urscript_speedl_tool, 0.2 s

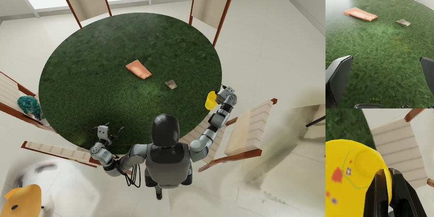R 350 890 530, 20 93 31, 63 12 -77, 4. L -279 809 332, 33 28 90, 94 -7 -32, 82. Camera 1029, -2 88 48, 100 2 0

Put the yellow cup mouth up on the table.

speedl(in_tool([-0.057, -0.128, 0.007, 0.07, -0.07, -0.15]), a=5) # right
rq_move(255) # right
speedl(in_tool([0.000, 0.000, 0.000, 0.00, 0.00, 0.00]), a=5) # left
rq_move(0) # left
